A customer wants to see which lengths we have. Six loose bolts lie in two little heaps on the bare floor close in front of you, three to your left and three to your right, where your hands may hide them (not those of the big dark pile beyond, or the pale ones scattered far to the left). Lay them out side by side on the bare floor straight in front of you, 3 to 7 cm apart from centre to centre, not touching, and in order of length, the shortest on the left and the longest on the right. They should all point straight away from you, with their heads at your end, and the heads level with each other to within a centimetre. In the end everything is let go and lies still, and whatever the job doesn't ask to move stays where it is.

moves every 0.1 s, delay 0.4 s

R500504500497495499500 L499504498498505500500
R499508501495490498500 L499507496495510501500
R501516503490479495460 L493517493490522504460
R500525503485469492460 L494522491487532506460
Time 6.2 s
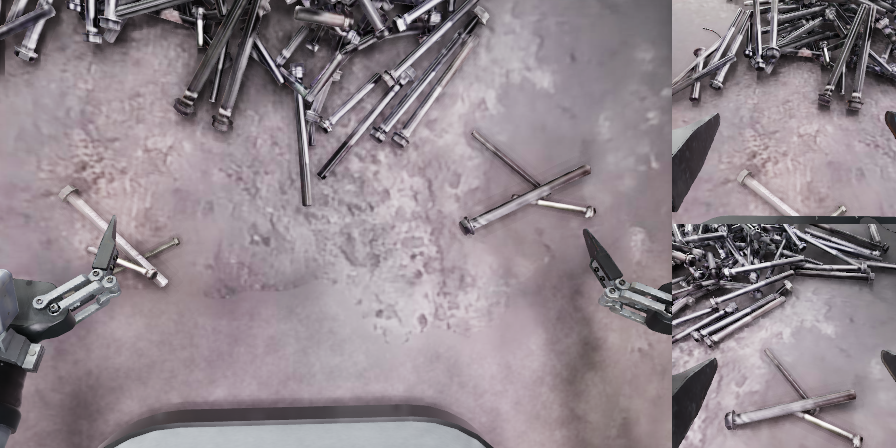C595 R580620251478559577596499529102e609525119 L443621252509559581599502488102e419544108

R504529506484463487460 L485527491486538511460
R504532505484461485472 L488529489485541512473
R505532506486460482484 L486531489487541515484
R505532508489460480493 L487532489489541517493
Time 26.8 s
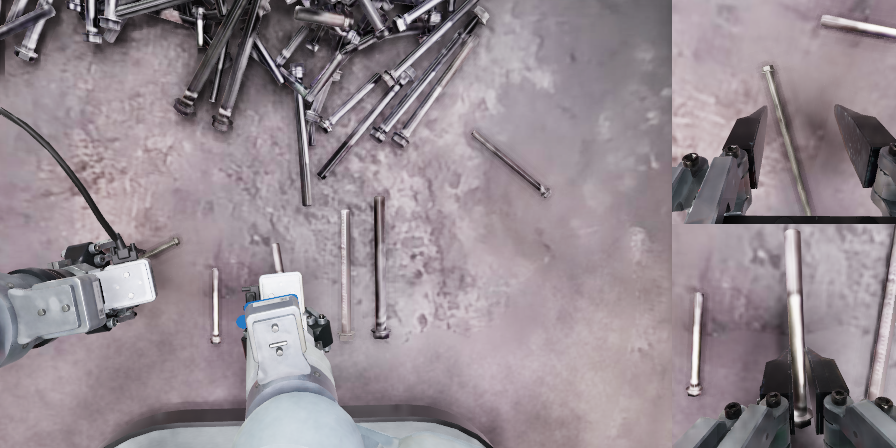C595 R494657222496598520599500516010e581575177 L451658230524597505521500402045e372542175

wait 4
R494506498499501500491 L496501501501497499500
R488511497498503500491 L491503501501493499500
R476522493497507500491 L481505501500487499500
R469531490496511499491 L475507503500482499500
R475529490496509499491e468508505 L478507502500487500500
R485522494497505500491e481504508 L487506500500494500500
R495514501 L495503501
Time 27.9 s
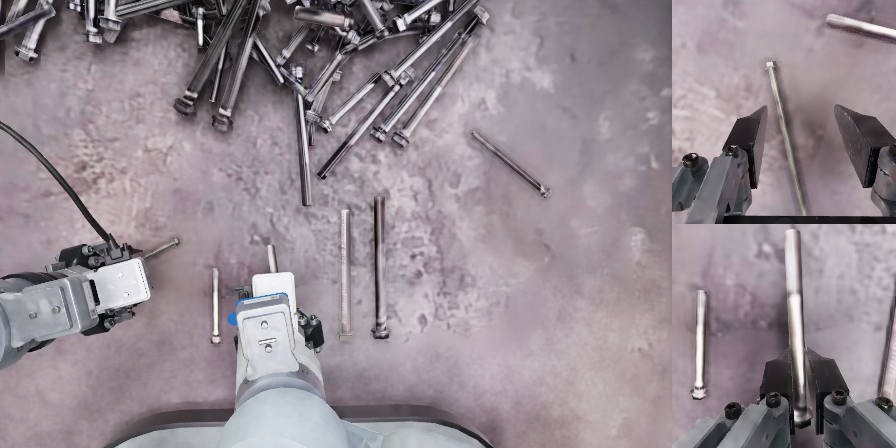C595 R489662220498598518599500511010e576576178 L449659231525596509532500405045e372541172

R497509501 L497501500
R499507501
R498505501
R498501502
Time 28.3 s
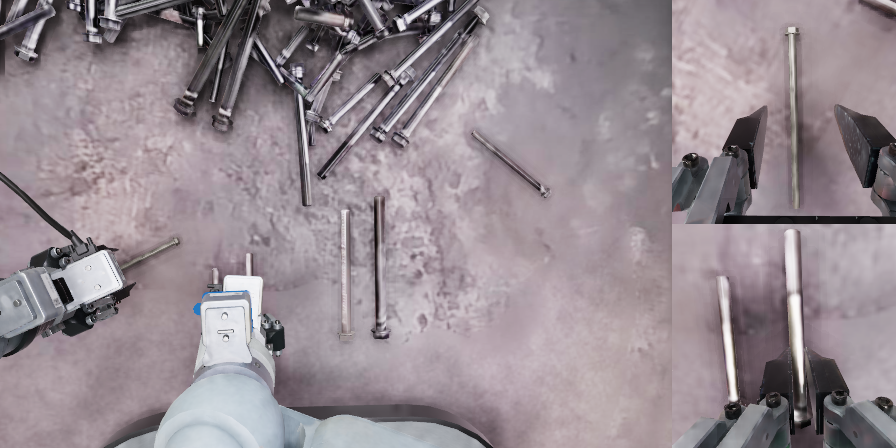C595 R481671217500599514600500502010e566579178 L443661231524596512544500410045e371540168

R498499502
R498499502
R498499501
R498499502
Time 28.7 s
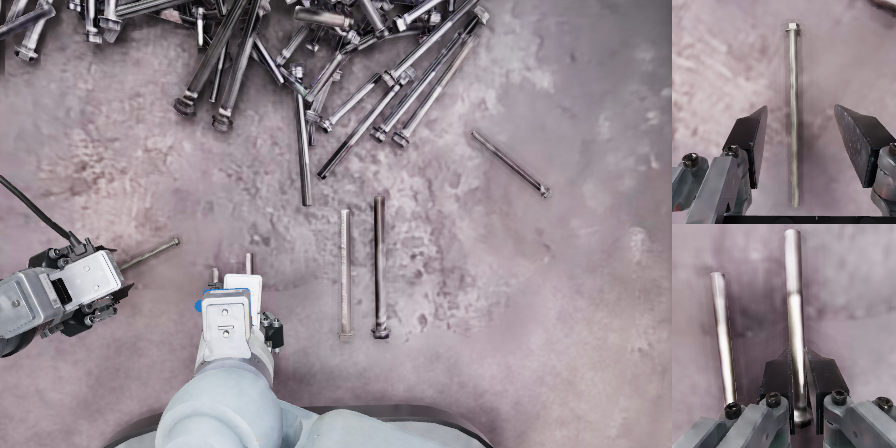C595 R482674217500599513600500502010e565579178 L443661231524596512544500410045e371540168

R498499502
R498499501
R498499501
R498499501
R498499501
R498499501
R498499501
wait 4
R500500501500500500514 L496506499500499500482
R500500500500500500514 L492511497500499500482
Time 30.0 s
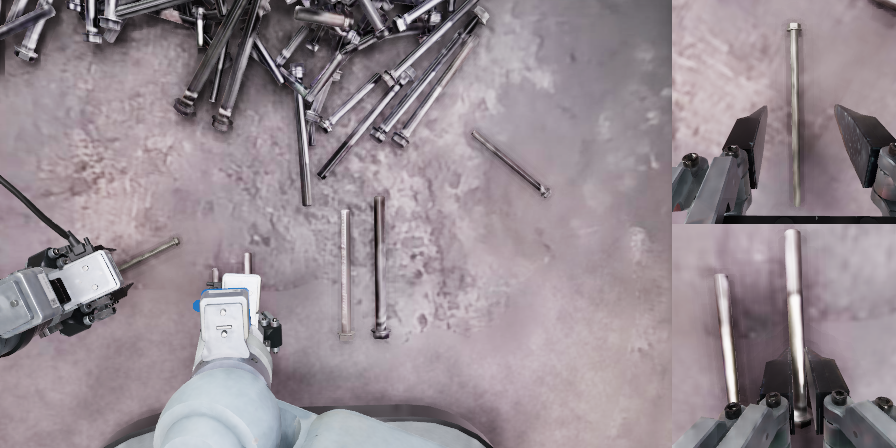C595 R481674217500599514600500502010e565579178 L443661231524596512544500410045e371540168

R500498500500500500512 L491522495500499500487
R501497500 L493529496
R501486504 L495526495
R502476507 L496519498
R508471521500499500500e511497517 L499510502
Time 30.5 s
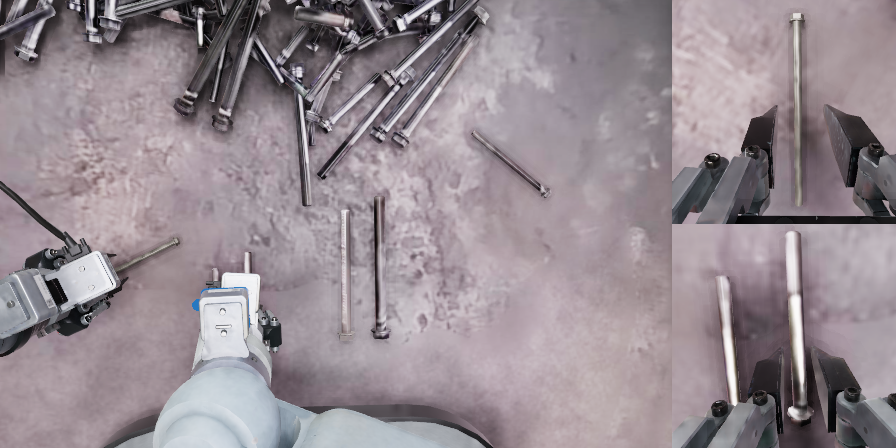C595 R481673217499599514600500502022e565579179 L441665231525596513545501411028e372541167

R516472531500497500500e519494526 L500506501
R536477535502491499522 L500503501
R548482527501487500522
R560488525501486500515 L500501501500501500473
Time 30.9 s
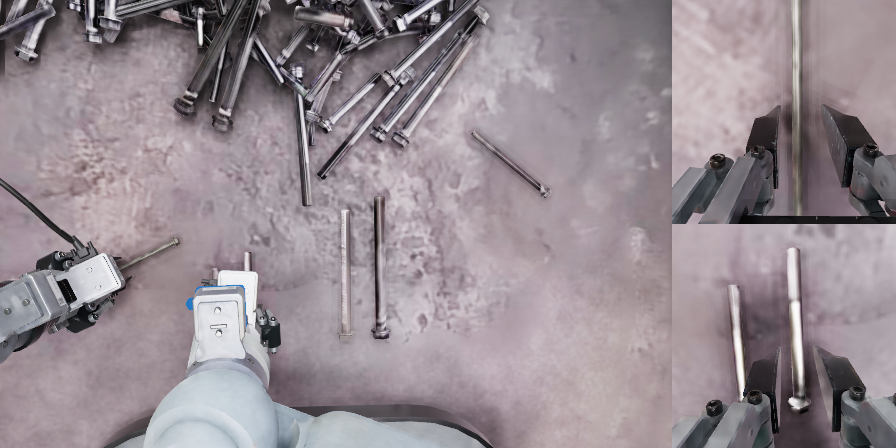C595 R481665219499599512600501502023e569578181 L440673229525596513545500411027e374544167

R562489528501485500500e566461534 L501501501500501500473
R565494528501484499500e565452538 L500501501500500501484
R566496532502482499500 L500501501500500501495
R566498527501483499500 L500493501500500500495
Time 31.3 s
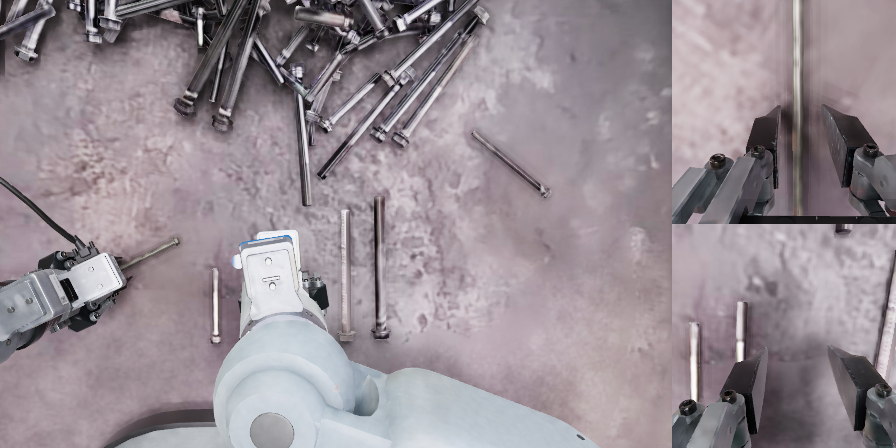C595 R496659230498599513599500517042e582572189 L440674229525596513545500411021e375545167

R567499527500484499500 L500486501500500500495e492489504
R566499527500484499500e538434535 L500471500e486480503
R572500531501484497500 L502460500
R572503529501484497500 L504465502
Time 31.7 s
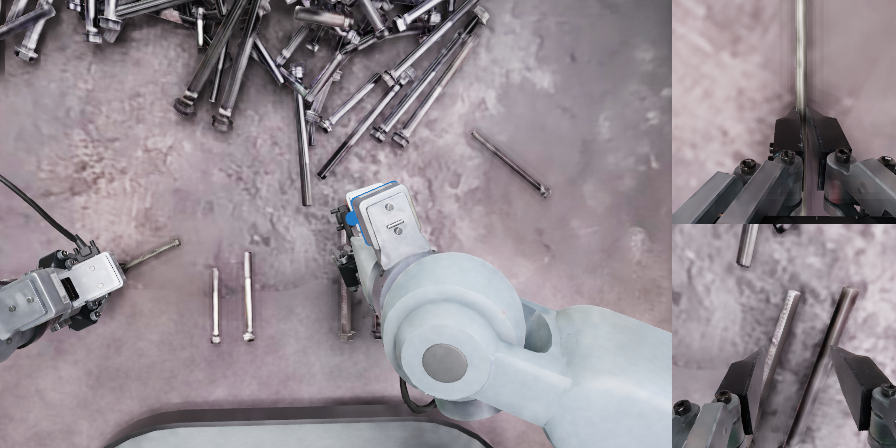C595 R521657242493599512591501541044e605554201 L440673229524596513545500411006e374544167

R572506526500484498500 L504476501
R568510524500486498500 L502489499
R564513524500488498500e504475513 L501496499
R545511516500492498500e500481515
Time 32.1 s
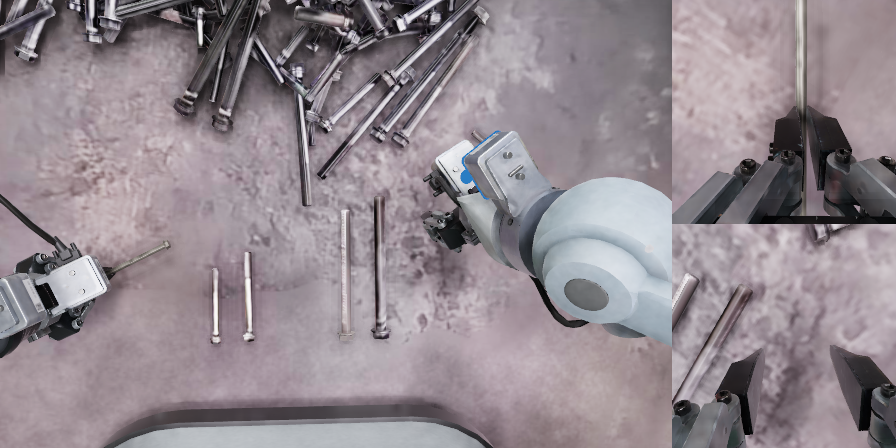C595 R545657253489599511578502562044e619532211 L439662230524596512545500411006e370537168

R534506513501496497500
R513503504
R506502501 Le498497504
Le498497504
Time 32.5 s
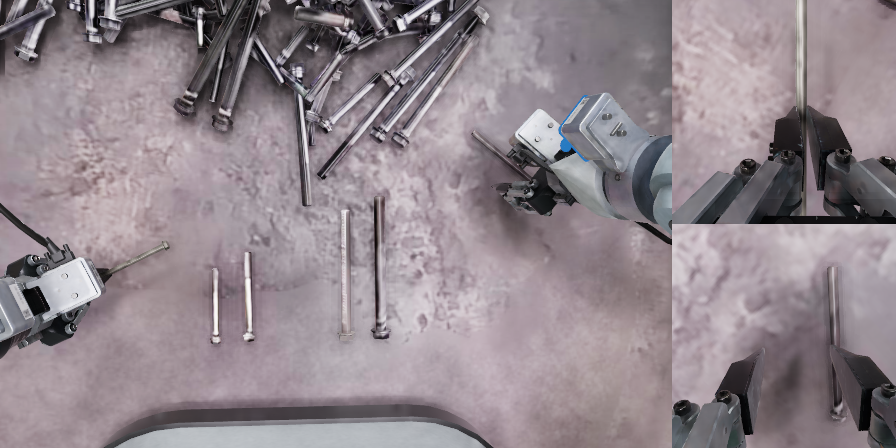C595 R568660263488599508564501577044e623520214 L440658230525596513545500411006e368534168

hold
hold
hold
hold
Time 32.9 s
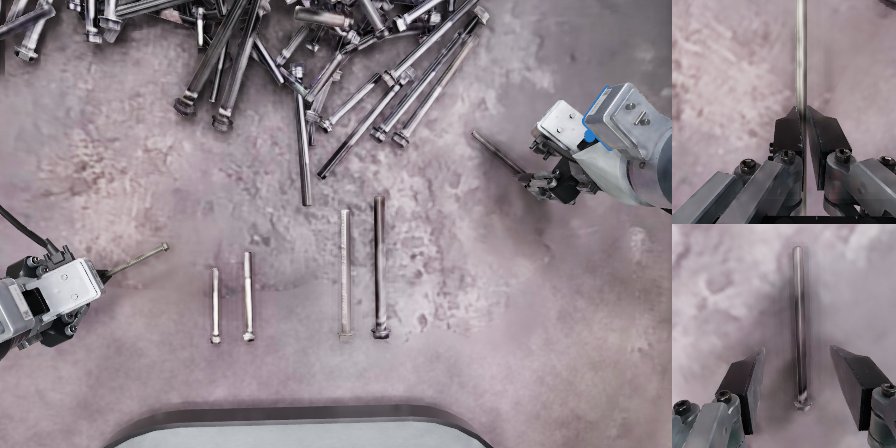C595 R573661265489599509561500579044e623518216 L440658229524596512545500411006e368534168

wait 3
R501505501500500500484 L506500500500506500494
R502510502500501500484 L513500499500512500494
R502520501499501500489 L528500498500524500494
R502528500 L540501496500535500494
R502524499e488510514 L550500497500542499494
